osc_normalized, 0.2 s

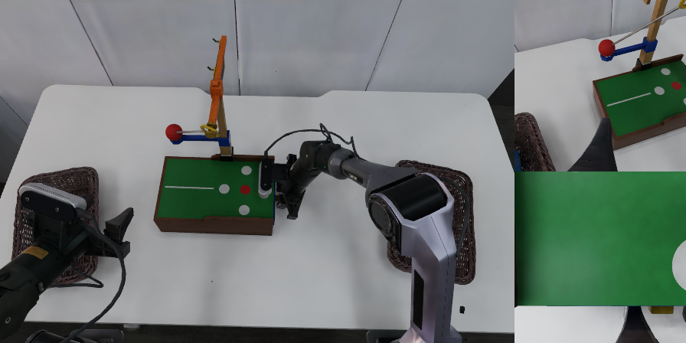R 365 -85 43, 1 27 -96, 100 -4 0, 38. L 219 231 320, 80 -28 -53, -33 -95 0, 69. Camera -20 -15 884, 48 -1 -88, -1 -100 1

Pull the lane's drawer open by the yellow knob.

[0.000, 0.000, 0.000, 0.000, 0.002, -0.005, 0.54, 0.000, 0.000, 0.000, 0.000, 0.000, 0.000, -0.42]
